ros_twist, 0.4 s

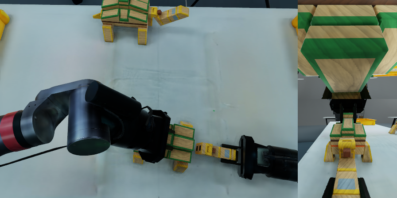R 161 -232 47, 16 97 -16, 99 -16 0, 31. L 193 -55 127, -11 -65 -75, 98 -17 1, 31. Camera 154 0 623, 29 0 -96, 2 -100 1

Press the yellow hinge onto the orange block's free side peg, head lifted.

right_twist: {linear: {x: 0.001, y: 0.004, z: 0.000}, angular: {x: -0.02, y: 0.03, z: 0.00}}
right_gripper: {position: 0.000}
left_twist: {linear: {x: 0.000, y: 0.001, z: 0.000}, angular: {x: 0.00, y: 0.00, z: 0.00}}
left_gripper: {position: 0.000}
